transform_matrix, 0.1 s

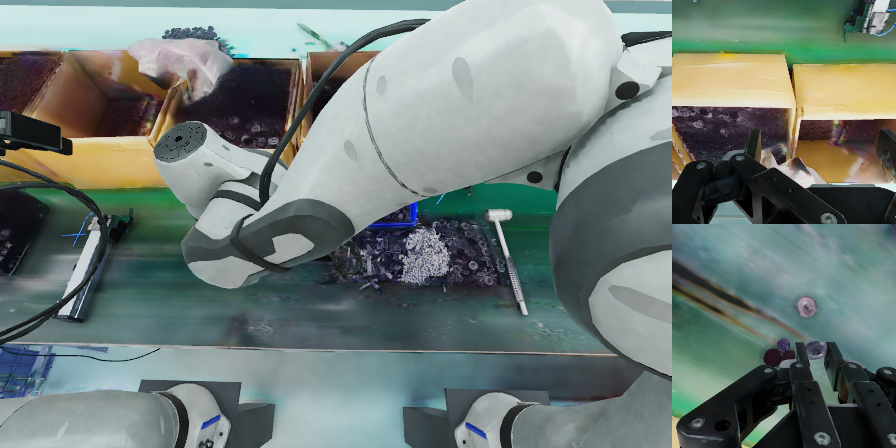R 328 208 83, 0 0 -100, -51 86 0, 19. L 346 427 380, 46 0 -89, -2 100 -1, 88. Camera 67 13 713, 46 1 -89, 3 -100 0
right matrix: -0.862 -0.507 0.000 0.328 -0.507 0.862 0.002 0.208 -0.001 0.002 -1.000 0.083; gripper: 0.019
left matrix: -0.890 -0.023 0.456 0.346 -0.024 1.000 0.004 0.427 -0.456 -0.007 -0.890 0.380; gripper: 0.088

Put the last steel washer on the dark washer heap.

right matrix: -0.895 -0.446 0.001 0.347 -0.446 0.895 -0.007 0.175 0.002 -0.006 -1.000 0.084; gripper: 0.000
